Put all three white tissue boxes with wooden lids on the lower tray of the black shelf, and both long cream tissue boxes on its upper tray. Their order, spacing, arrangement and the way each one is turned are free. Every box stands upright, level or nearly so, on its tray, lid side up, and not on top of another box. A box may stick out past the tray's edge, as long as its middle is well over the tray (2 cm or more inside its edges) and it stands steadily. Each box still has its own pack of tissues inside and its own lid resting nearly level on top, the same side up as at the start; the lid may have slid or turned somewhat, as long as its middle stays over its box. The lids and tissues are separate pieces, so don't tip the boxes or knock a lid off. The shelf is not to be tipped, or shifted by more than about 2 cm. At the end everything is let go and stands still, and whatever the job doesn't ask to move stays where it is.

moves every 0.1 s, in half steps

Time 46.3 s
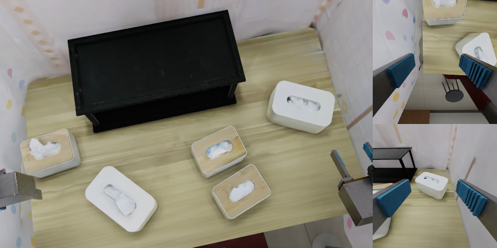C573 R600711306477538590597502524074e627675175 L408709274502600501596498527075e402679232

R499506512498504499483
R503508526499508498483
R498524560494520498494
R497540590490530499500
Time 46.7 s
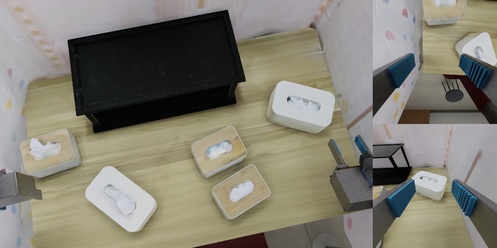C573 R599716315487542590599503513059e619684183 L408709274502600501596498527075e402679232

R502544600488538499500e423596616
R508550600484544500500e425582633
R515544585482540497500
R517536569482540499500
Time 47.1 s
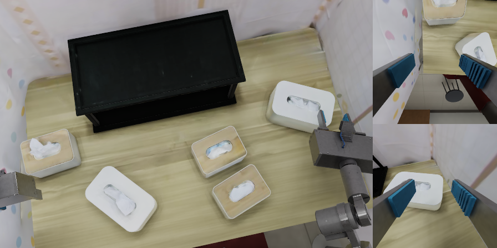C573 R600727334513554583599502483059e602700207 L408709274502600501596498527075e402679232

R516522540487526501500
R510506517496512501500e520514543
R509502505498506499500e533510523
R510498503
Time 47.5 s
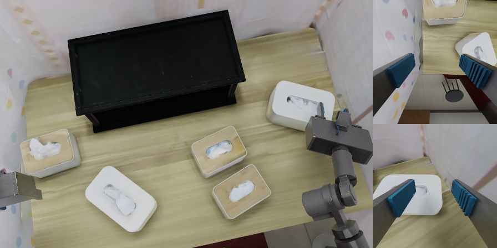C573 R601730338520558579597501475059e600702217 L408709274502600501596498527075e402679232

R506498500
R506498500
R506498500
R506500500
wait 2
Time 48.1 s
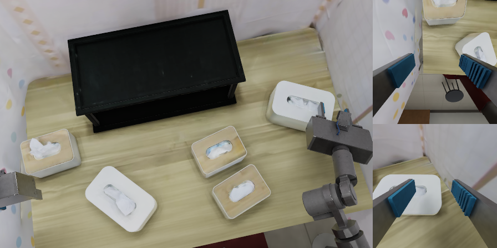C573 R601730338521558579597500474059e600703218 L408709274502600501596498527075e402679232

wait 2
R503512511
R506524522
R506540524e540510527
R505552526e550510530
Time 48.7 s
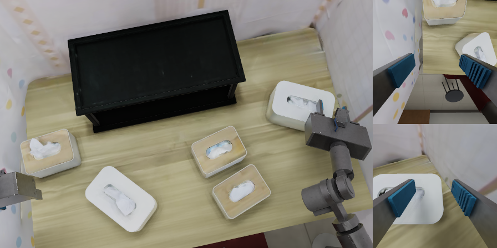C573 R603736343521558579596501473059e604704221 L408709274502600501596498527075e402679232

R506544516
R503532505
R500518500
R500508500e525502509
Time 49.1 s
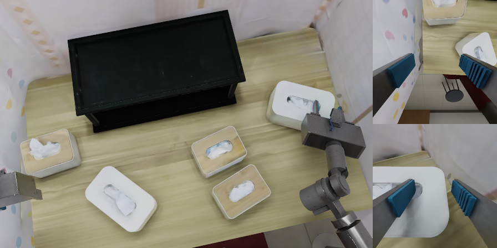C573 R602742344521557579597501474059e607704223 L408709274502600501596498527075e402679232

R500504500500502500460e525502509
R502500501501500498460
R500500500500498500463
R501502498498500499463
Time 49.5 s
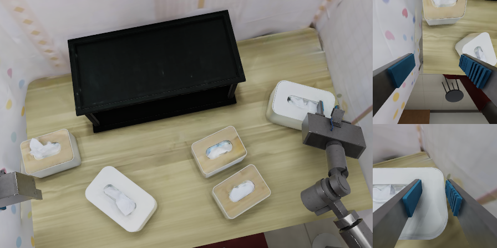C573 R603742344521557579596502473038e610704224 L408709274502600501596498527075e402679232

R500500500499500498464
R501488502
R502480501
R501472502
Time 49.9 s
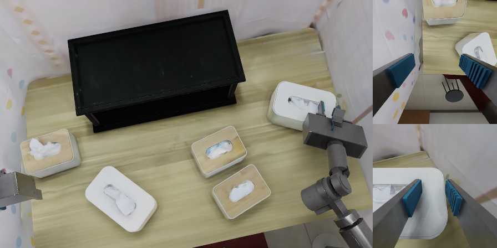C573 R603740344522558578596499474037e610704225 L408709274502600501596498527075e402679232

R501468504
R499480502e514500510
R498496499e515500506
hold
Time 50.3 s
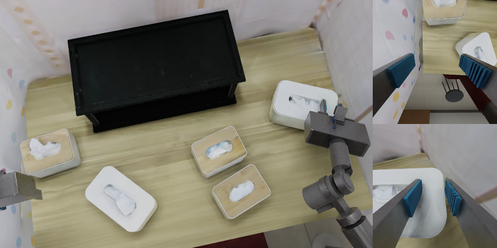C573 R603738344522559578597499474036e612704226 L408709274502600501596498527075e402679232

hold
hold
hold
hold
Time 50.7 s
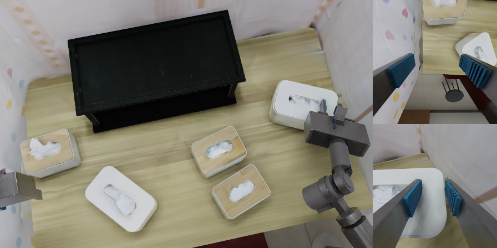C573 R603738344522559578596500474036e611704226 L408709274502600501596498527075e402679232

hold
R499484502
R500470500
R500466500
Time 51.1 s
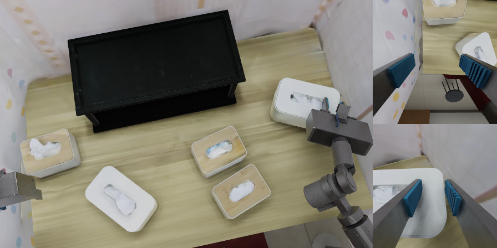C573 R603733344522558578596500473036e611704227 L408709274502600501596498527075e402679232

R500466500
R500480500e510500509
R500496500e513500506
hold
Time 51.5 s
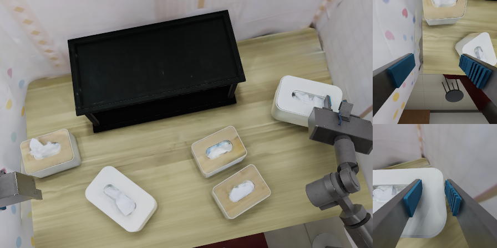C573 R603730344522559578596500473036e612705229 L408709274502600501596498527075e402679232

hold
hold
R498490501502498501490
R495480503
R481442509503494505490
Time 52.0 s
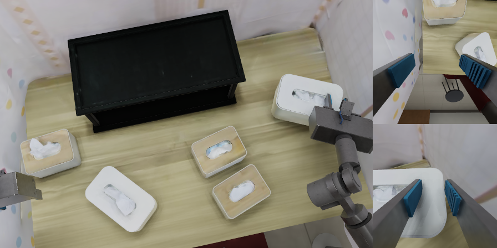C573 R602726345520558579597501475036e612705230 L408709274502600501596498527075e402679232

R467408514506490508490
R454396519506486508490
R447398521505484505490e480494575
R437402527503484503490e472488588
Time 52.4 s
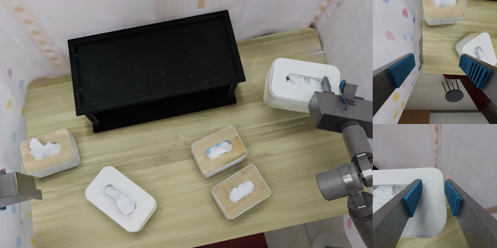C573 R592704349509556582599506486036e607703243 L408709274502600501596498527075e402679232

R428408528502482501490
R413424532501480502490
R402438534501480502490
R393466536500478500490e481470570
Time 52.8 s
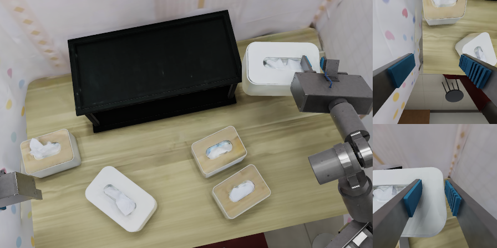C573 R576690355498555583600506498036e598699258 L408709274502600501596498527075e402679232

R386488538500478500490e495472559
R388498538501478498490
R387496536502478501490
R386500538504480501490
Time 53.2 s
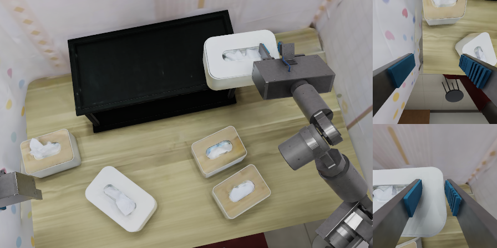C573 R548690364483555582598506517036e593692269 L408709274502600501596498527075e402679232

R387506542504482501490
R399510543504484501490e488466544
R407508545504486501490e494464546
R444518541504492499490
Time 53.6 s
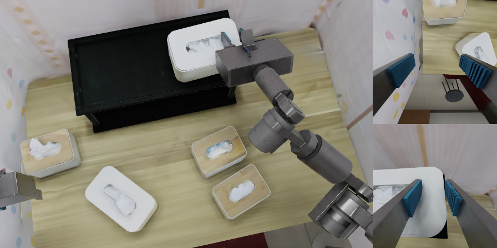C573 R527692374473553581596506528036e590686277 L408709274502600501596498527075e402679232

R473524530
R491528516502498501490
R498526506e524504504
R502520501e523500508
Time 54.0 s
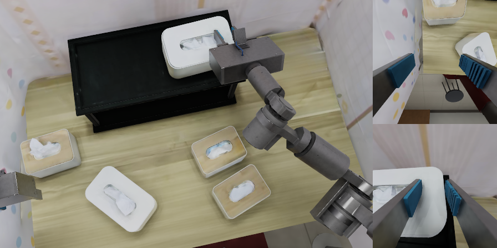C573 R525697377472551581596508528036e591686278 L408709274502600501596498527075e402679232

R502510499
R502504499501500498514
R502502501501500498511
R500504500501500498505
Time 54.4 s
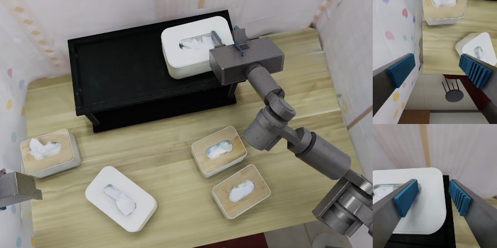C573 R525697377472550582596508529049e592686278 L408709274502600501596498527075e402679232

hold
hold
hold
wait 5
R501496498 L511502505497496495483
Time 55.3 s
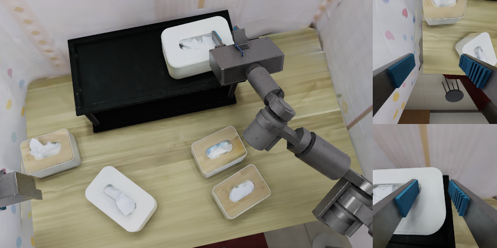C573 R525697377472550582596507529048e592686278 L408709274503600500596497528069e403679232

R501492496 L525504509494492490483
R506476485 L558512516483480479494
R509460473 L589522524473470468500e530486533
R512444464e511492513 L601532519468464466500e530488527
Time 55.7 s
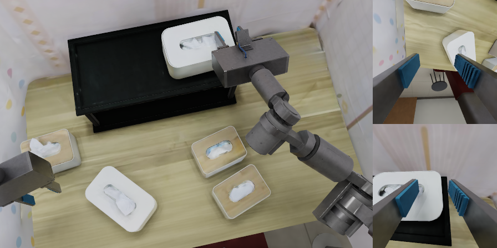C573 R526691372472550582596506529048e592686278 L423713278522597487587487547058e409677237

R516430457e509486519 L601540509463462469500
R511456474 L601552494459460475500
R502486492 L595560484454460477500
R501496498 L577558475459468483500
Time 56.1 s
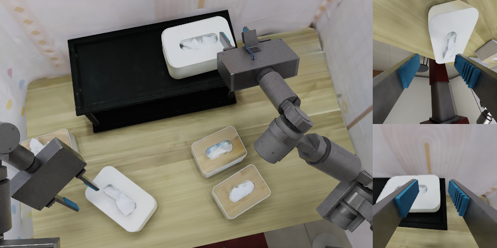C573 R528683368473550582596506528048e593684280 L441723277543585470569490572058e418678241

L561554473466474489500
Re511494511 L536534483479484494500
Re515492512 L515514492490494497500
L505504497
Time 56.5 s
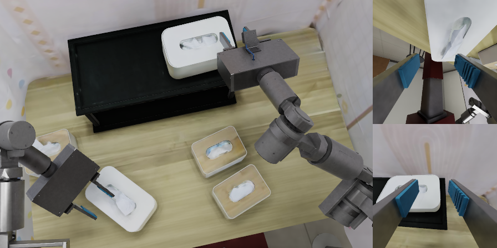C573 R528683368472551582596506528048e594683281 L450731272552576462559500581058e422680240

hold
hold
hold
L507514496
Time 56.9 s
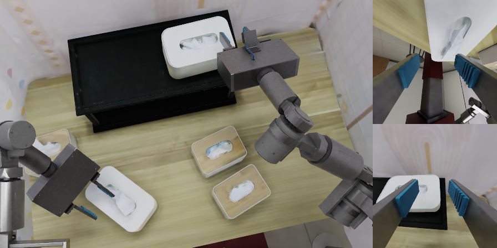C573 R528683368472551582596506528048e595683282 L450731272552576462558500581058e422681240

L517528490
L518542488
L517552490
L510546494
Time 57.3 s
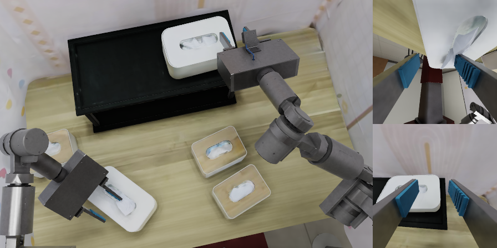C573 R528683368472551582596506528048e595683282 L454740271553576462558500581058e423684237

L502534499
L500518500
L501508498
L500504500500500500460
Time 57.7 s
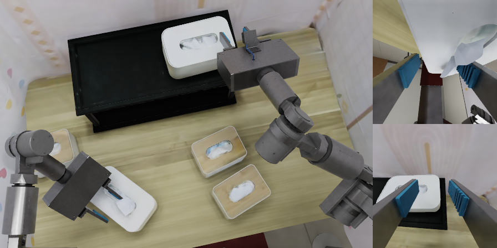C573 R528683368472550582596506528048e595683282 L454743271553576462558500581048e424684237

L498502499500500500460
L500500500499498502463
L500500500499498502463
L500502500500500500463
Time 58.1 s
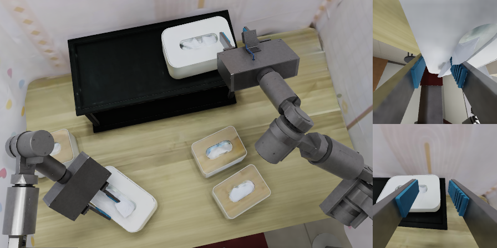C573 R528683368472550582596506528048e595683282 L455743271553576462558500581039e424684237

L501490498
L501478498
L502472499
L505468497
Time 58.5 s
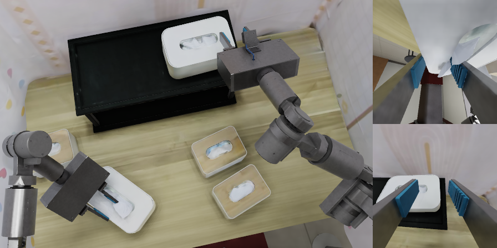C573 R528683368472551582596506528048e595683282 L454740270552577462558501582039e424685237

L502482499
L502496501e490500497
Le490500497
hold
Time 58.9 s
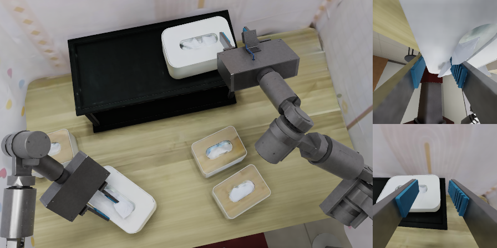C573 R528683368472551582596506528048e595683282 L455738270552577462558501582039e423685237

hold
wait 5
L503490505500498500490
L505482512500494500490
L514450533500484500490
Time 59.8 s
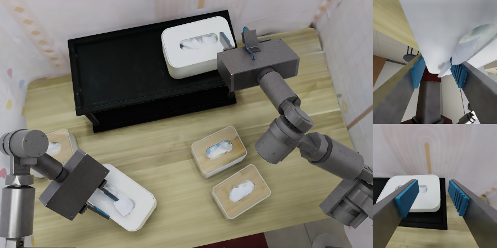C573 R528683368472551582596506528048e595683282 L455735272553577464554501584039e424683238

L525422552500476500490
L529412564502472501490
L527410569502470501490
L524412573502468499490e503458534
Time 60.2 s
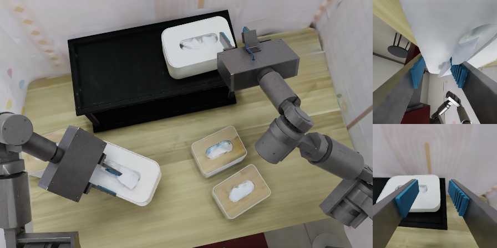C573 R528683368472551582596506528048e595683282 L461716286560577477534502594039e428677245

L523414575501464498490e498458531
L521420578500462500490
L518424581502460501490
L512434586502458501490
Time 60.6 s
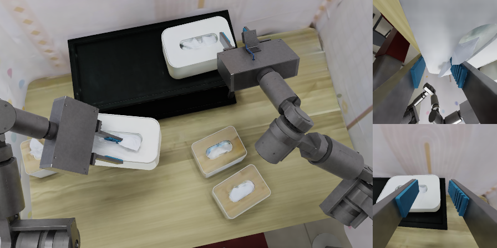C573 R528683368472551582596506528048e595683282 L465699303564577496504501600039e429668251

L510442587502456501490e497466520
L507460591500454500490e493476512
L504476594502454499490
L496490598502452501490
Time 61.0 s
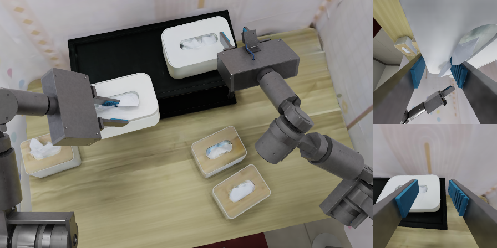C573 R528683368472551582596506528048e595683282 L466692324561577520468501595039e429663254

L492500599502454501490
L485504602502460501490e491472512
L483506601502464501490e485458517
L486514575502478501490
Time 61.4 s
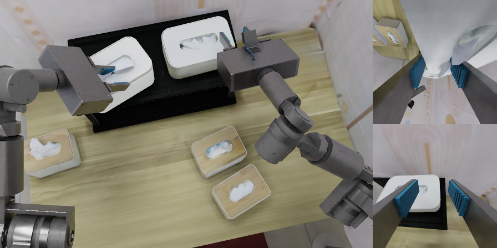C573 R528683368472551582596506528048e595683282 L463694345552577537442500582039e429657257

L491524549502492501490
L493526527
L495526511
L497518503e482504497
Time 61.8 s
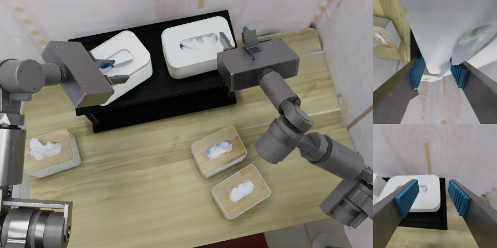C573 R528683368472551582596506528048e595683282 L462699350551576539441499581039e429652258

L498506501e480506497
L498504499500500500514
L498502499500498500511
L498502499500498500505
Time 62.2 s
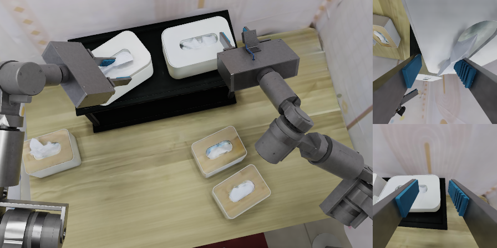C573 R528683368472551582596506528048e595683282 L463699351552576540440499580051e427653258

hold
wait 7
L500496500
L498494499
L491478494
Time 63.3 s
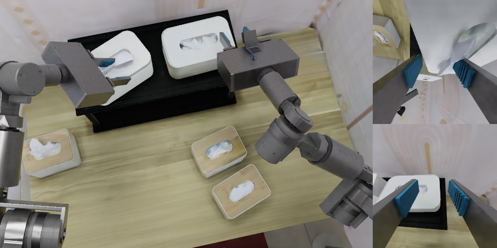C573 R528683368472551582596506528048e595683282 L462699351552576540440499580049e427653257

L486462490
L475452479506514516500
L461444467515528531500e461486498
L458458464518540540500e459484497
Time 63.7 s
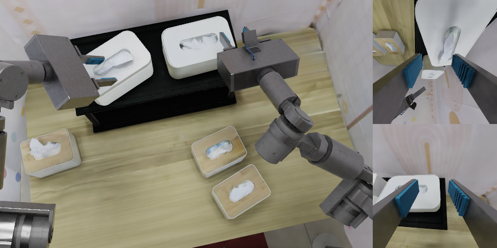C573 R528683368472551582596506528048e595683282 L455688345545581538454484587049e421651257

L456480463518548548500
L459488466516548548500
L463494467514550547500
L465502470510552546500
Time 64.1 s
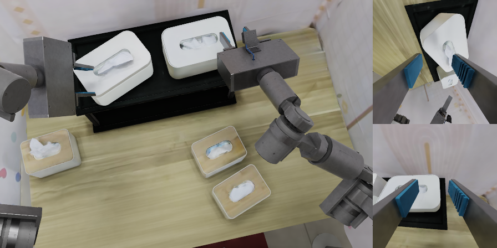C573 R528683368472551582596506528048e595683282 L447686337528590534501464593049e416648257

L467508470508552546500
L468512471505552545500
L468516471503554544500
L470516473499556543500e504502501
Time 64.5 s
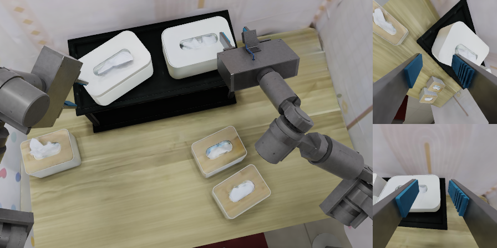C573 R528683368472551582596506528048e595683282 L440688331509595530551470581049e413646257

L470518473495556542500e508504502
L472520474493554542500
L472522472491554541500
L472522472488556538500
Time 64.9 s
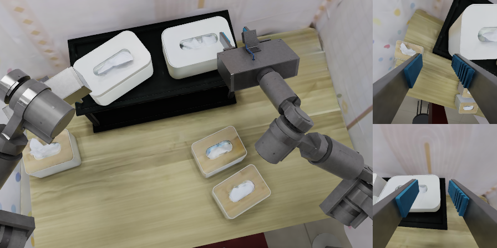C573 R528683368472551582596506528048e595683282 L434693325490597524586496551049e413646257

L472524474484556537500
L472526474480554536500e516516502
L474528474478554536500e520528501
L478532475477554533500
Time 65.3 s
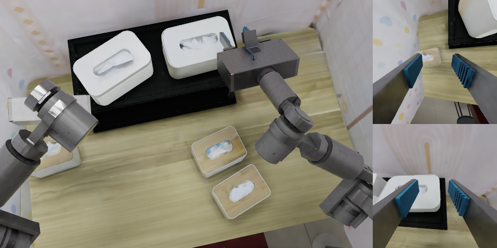C573 R528683368472551582596506528048e595683282 L428698319473595518596526508049e415649257

L476532475475554533500
L476534475471552532500
L475536477469550529500e523532498
L477536477468548527500e528540497
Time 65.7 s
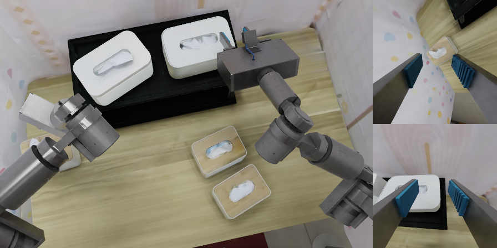C573 R528683368472551582596506528048e595683282 L422706314457589511581544462049e417652257

L481540476464546526500
L481540478462546525500
L479542480463544523500
L480546480461542523500e531536494
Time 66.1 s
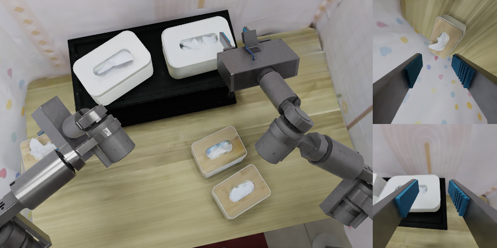C573 R528683368472551582596506528048e595683282 L417715309443582504553540425049e422656257

L483548479459542522500e540546490
L487554478456540519500
L484556481454540519500
L488554484457534515500
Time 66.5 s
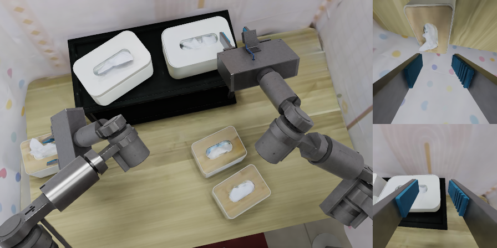C573 R528683368472551582596506528048e595683282 L413726305431573497521515403049e430663255

L490552485460530512500
L496532491476518506500
L501516496491506504500
L500506500e512512493
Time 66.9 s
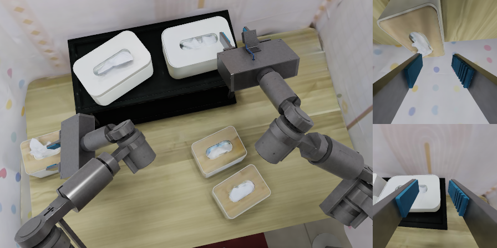C573 R528683368472551582596506528048e595683282 L412732303427568494509500400049e437665254

Le504512493
hold
hold
hold
L490512497
